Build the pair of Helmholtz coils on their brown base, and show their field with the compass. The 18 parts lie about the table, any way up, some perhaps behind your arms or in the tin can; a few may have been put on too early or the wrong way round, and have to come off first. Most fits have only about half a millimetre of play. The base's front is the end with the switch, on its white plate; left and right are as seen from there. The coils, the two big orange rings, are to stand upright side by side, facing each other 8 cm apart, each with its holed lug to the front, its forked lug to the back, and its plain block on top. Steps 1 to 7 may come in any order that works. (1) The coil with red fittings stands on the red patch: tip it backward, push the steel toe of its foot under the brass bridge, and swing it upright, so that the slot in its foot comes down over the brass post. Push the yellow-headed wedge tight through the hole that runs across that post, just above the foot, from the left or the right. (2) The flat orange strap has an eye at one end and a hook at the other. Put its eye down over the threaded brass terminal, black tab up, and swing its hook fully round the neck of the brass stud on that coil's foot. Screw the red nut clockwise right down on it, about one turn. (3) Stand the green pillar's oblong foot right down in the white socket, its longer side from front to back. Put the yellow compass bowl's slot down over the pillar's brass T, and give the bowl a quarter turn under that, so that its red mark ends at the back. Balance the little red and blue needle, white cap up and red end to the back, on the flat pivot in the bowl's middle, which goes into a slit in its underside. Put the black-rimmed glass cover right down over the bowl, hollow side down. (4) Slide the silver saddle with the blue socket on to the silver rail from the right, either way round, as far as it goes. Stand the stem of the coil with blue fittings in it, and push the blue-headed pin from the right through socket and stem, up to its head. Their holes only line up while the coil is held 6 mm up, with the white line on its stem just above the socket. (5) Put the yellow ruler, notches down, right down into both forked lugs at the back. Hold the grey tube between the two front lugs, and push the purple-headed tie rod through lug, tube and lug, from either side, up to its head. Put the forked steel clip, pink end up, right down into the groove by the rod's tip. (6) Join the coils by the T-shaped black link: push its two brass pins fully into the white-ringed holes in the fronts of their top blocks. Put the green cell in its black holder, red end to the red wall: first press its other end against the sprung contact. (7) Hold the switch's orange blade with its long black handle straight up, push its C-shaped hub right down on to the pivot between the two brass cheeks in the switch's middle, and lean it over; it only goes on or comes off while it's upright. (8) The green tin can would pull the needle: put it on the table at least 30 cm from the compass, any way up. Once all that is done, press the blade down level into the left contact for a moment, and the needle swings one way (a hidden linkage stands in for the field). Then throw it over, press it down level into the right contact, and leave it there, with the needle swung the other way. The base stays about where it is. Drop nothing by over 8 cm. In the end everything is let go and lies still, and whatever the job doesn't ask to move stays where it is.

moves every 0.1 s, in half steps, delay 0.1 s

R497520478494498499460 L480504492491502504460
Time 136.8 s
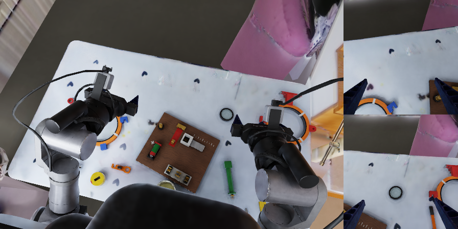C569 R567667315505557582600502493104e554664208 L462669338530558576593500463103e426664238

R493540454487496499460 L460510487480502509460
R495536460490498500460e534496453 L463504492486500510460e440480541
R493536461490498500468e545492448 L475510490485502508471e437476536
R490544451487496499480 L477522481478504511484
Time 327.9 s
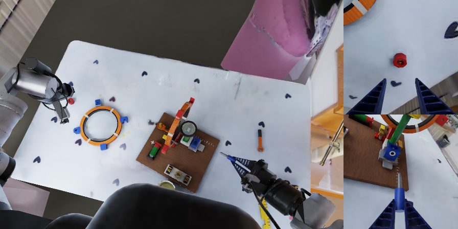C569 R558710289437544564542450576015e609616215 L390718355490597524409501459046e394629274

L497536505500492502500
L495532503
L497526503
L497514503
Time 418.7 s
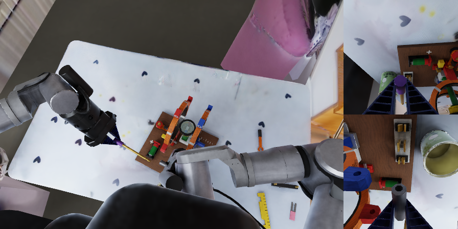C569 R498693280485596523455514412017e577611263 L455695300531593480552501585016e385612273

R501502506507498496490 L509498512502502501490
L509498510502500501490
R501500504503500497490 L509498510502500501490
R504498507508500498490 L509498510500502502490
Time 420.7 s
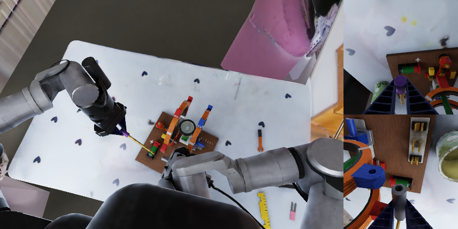C569 R500693283489594533457526413017e575612264 L459696309519597485557502582016e394615281

L511500512502502501490
L508500508
L505498505
L503498503
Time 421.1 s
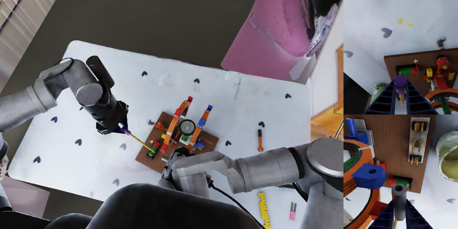C569 R500693283489594533457526413017e575612264 L460696311518597486557502582016e396616282

L504498501
L504496501
L504498501
L504498501
L504496501
L506496501
L506498501
L504498501
L504498501
L504498501
L504498501
L504498501
L504498501
L504498499
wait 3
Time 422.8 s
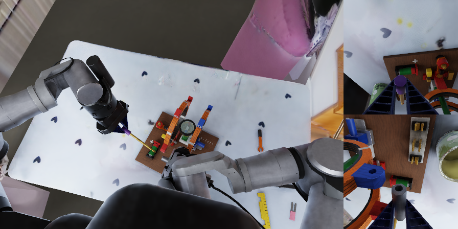C569 R500693283489594533457526413017e576612264 L460696311518597486557501582016e395616282

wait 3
L502496501497496495490
R500502500 L504494501493492487490
R500504500500500502490 L501494504491488481490
R500504500501502504490 L500494502489486478490
R500504498 L501496504489488480490
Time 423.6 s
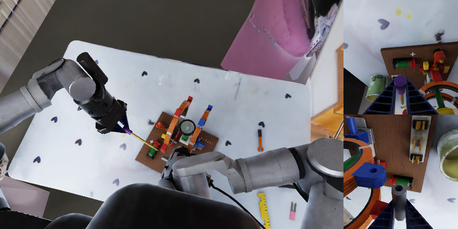C569 R500693284488593534456526414017e576612264 L462694310532593481552500585016e393617280

R499504496500500502490 L499496504490488482490
R499504496 L499498502494492491490
R501504496 L497502503
hold
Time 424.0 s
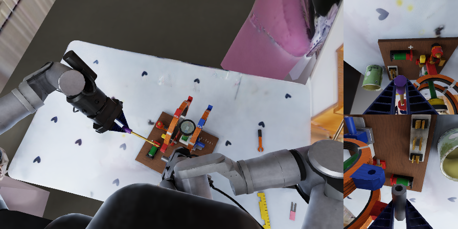C569 R500693284487593535456526414017e577613263 L462694311540589479547500588016e392618278

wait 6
R500502500500494500490
R500502502498486500490
R503502503498482499490
R502500508500482498490
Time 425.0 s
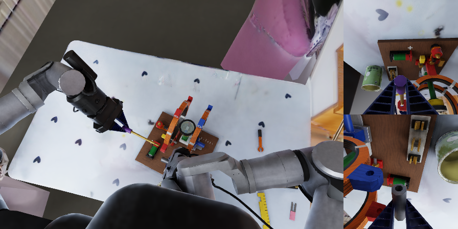C569 R499694283484594532464525410017e578612262 L462694311540589479547500588016e392618278

R502500508502488500490
R507500513502494500490
R504498509
R506498507
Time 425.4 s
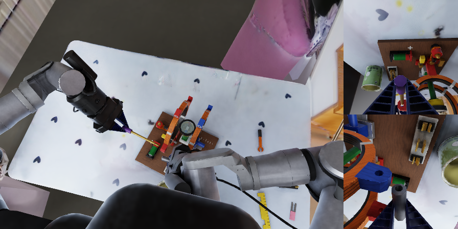C569 R500694285483593531469525408017e580610262 L462694311540589479547500588016e392618278

R506498507500502500490
R506498507500506500490
R503498505500508500490
R503498505500508500490
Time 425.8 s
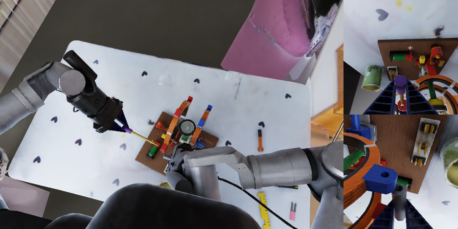C569 R501694286484594531466525409017e580609262 L462694311540589479547500588016e392618278

R501500504500508500490
R501500506502510500490
R501500506502510500490
R502500508500508500490
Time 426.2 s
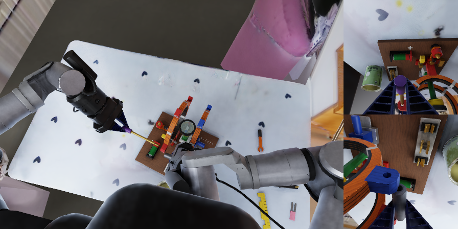C569 R502694287486593533460525412017e580610262 L462694311540589479547500588016e392618278

R503500512500508500490
R505500511500508500490
R502500510
R503500512
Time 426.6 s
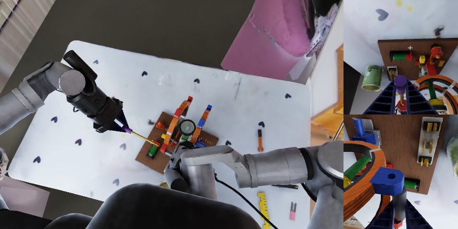C569 R503694289488593533456525414017e579610262 L462694311540589479547500588016e392618278

R503498512
R504498507
R501498504
hold
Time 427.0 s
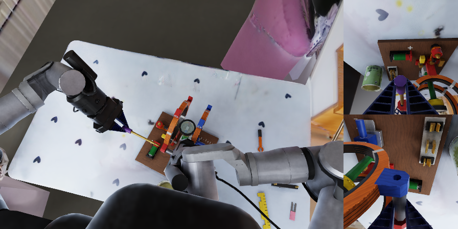C569 R503694290488594533456525414017e580610262 L462694311540589479547500588016e392618278

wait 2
L503500497
R499498502 L507502494500500498490
R499498502 L510502491
L510500491
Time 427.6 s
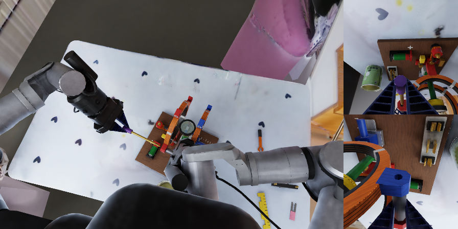C569 R503694291488593534456525414017e579610262 L463694310540589479547500588016e392618278

L511500493
L509500494
L509500494
L509500496
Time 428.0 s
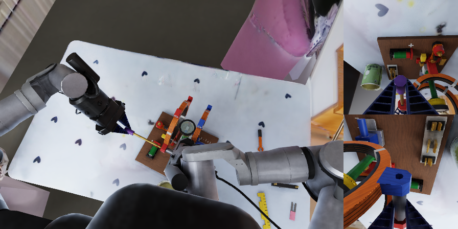C569 R503694291488593533456525414017e579610262 L464694309540589479547500588016e392618278

L509500496
L511498493
L513500493
L513500493500500498490
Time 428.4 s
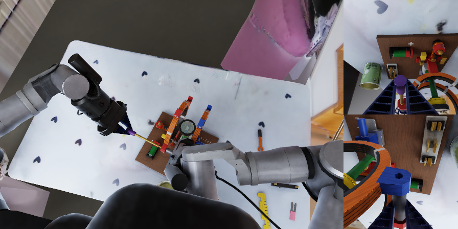C569 R503694291488593533456525414017e579610262 L466694309540589479547500588016e392619278

L509500494
L507500494
L509500496
L509500496
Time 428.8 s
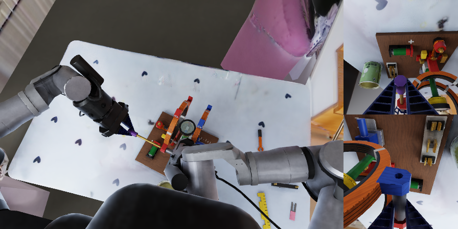C569 R503694291488593533456525414017e579610262 L467694308541589478547500588016e392619278

L509498496
L509498494
L513498493
L509500496
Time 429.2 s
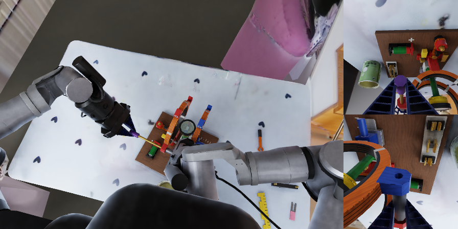C569 R503694290488594533456525414017e579610262 L469694307541589479546500589016e393619278

L509500496
L511500493
L509500494
L507498496
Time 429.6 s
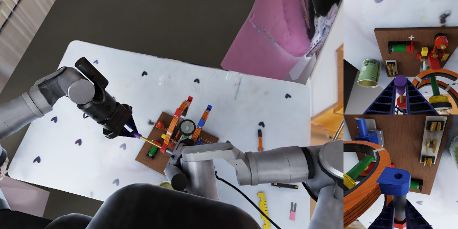C569 R503694290488594533456525414017e579610262 L471694306541589479547500589016e393620279

L507498496
L509500494
L511500493
L513500493
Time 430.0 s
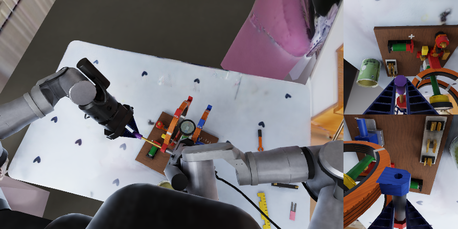C569 R503694290488594533456525414017e579610262 L472694306541589479546500589016e394620279

L513500493
L513498493499500496490
L513498493
R500502500 L515498492
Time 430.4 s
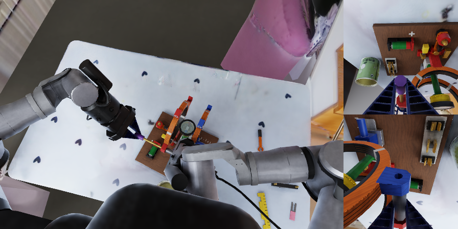C569 R503694291488593533456525414017e579610262 L473694305542588478546500589016e394620279

L517498492
L513498493
L511498493
L513498493
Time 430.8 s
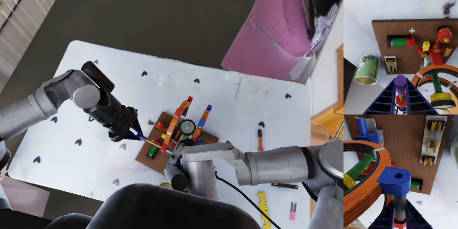C569 R503694291488593534456525414017e579610262 L475694304542588478546500589016e395621279

L515498492
L513498493
R501502498500500500514 L513498493
R501500498500500500513 L515498492
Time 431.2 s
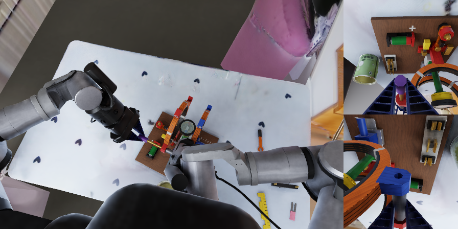C569 R503694291488593534456525414018e579610262 L477694303542588478546500589016e395621279

R501500496500500500510 L517498492
R501500496 L509498496
R501502496 L509498496
R501502496 L513498495
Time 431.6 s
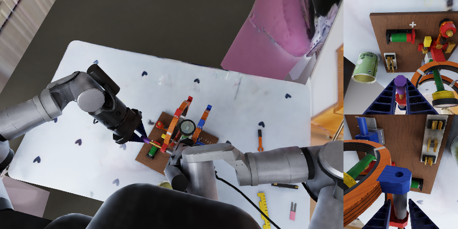C569 R503694291488593534456526414028e579610262 L479694302542588478546500589016e396622280

R501502496 L515498492
R501502496 L511498495
R501502496 L509498496
L509498496
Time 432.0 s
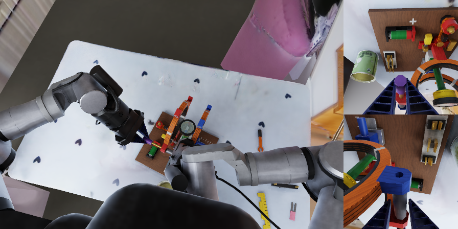C569 R503694291488593534456526414028e579610262 L481694301542588478546500589016e397622280

L511498495
L511498495
L511498495
L511498495
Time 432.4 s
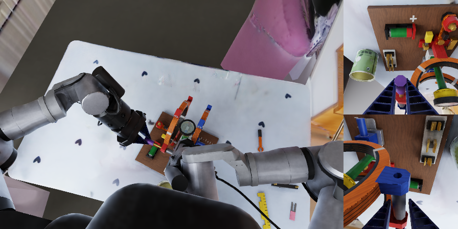C569 R503694290488593534456525414028e579610262 L482694300542588478546500589016e397623280

L511498493
L513498493
L513498493
L511498495
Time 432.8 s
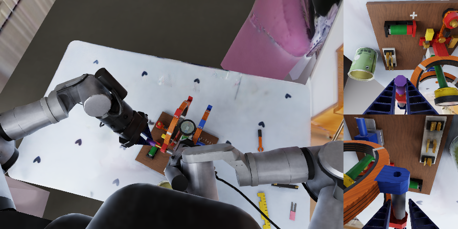C569 R503694290488593534456525414028e579610262 L484694299542588478546500589016e398623281

L513500495
L514496490
L500500500500500500490
L500500500
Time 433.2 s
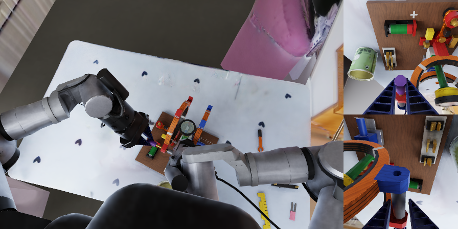C569 R503694290488593534456525414028e579610262 L485694299542588479546500589016e398623281

hold
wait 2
L504500499
L507500496
L511500493
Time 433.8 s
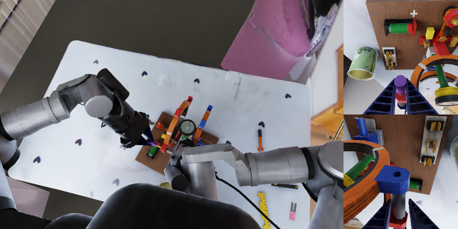C569 R503694290488593534456525414028e579610262 L485694299541588478546500589016e399623281

L511498493
L500500500
L500500500
hold
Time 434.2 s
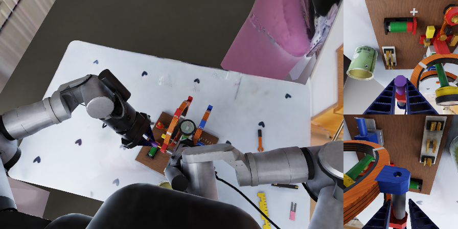C569 R503694290488593534456525414028e579610262 L485694298541588478546500589016e399623281

hold
hold
L505500497
L509500496
L511500495
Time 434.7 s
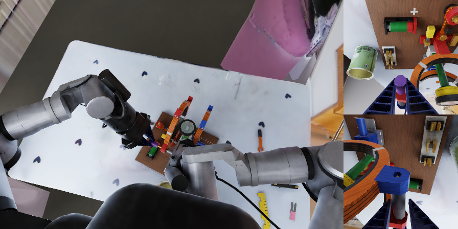C569 R503694290488593534456525414028e579610262 L486694298541588478546500589016e399623281

L513498493
L500500500
L500500500
hold
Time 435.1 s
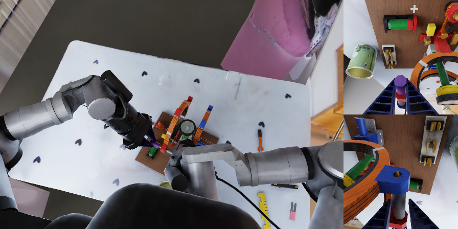C569 R503694290488593534456525414028e579610262 L487694298541588478546500589016e400624282

hold
hold
L505500497
L509500496
L507500496
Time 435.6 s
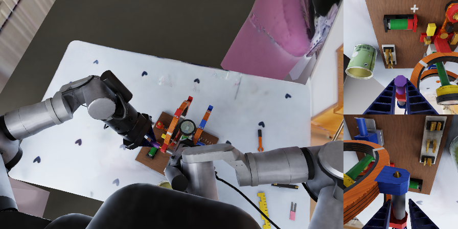C569 R503694290488593534456525414028e579610262 L487694297541588478546500589016e400624282

L509498494
L510496491
L508494492
L506496492
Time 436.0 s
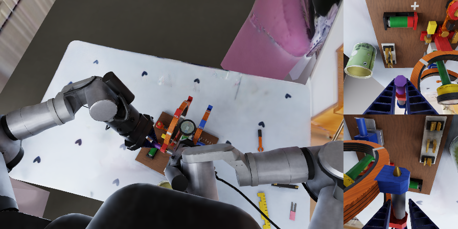C569 R503694290488593534456525414028e579610262 L488694297541589479546500589016e400624282

L509498494
L513500493
L513500493
L511500493
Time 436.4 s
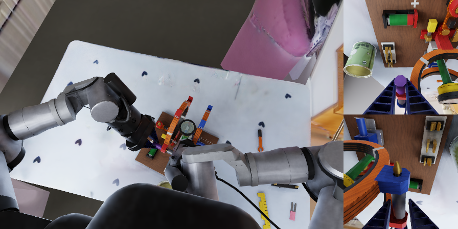C569 R503694290488593534456525414028e579610262 L489694296541589479546500589016e401624282

L510498491
L500500500500500500490
hold
hold
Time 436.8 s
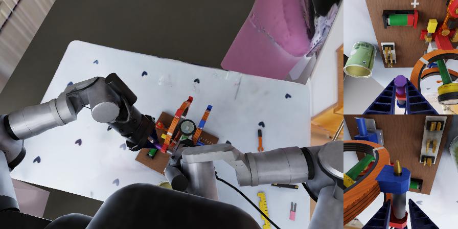C569 R503694290488593534456525414028e579610262 L489694296541589479546500589016e401624282

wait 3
L502500500500500500514
L501500498500500500514
L501500498500500500511
hold
hold
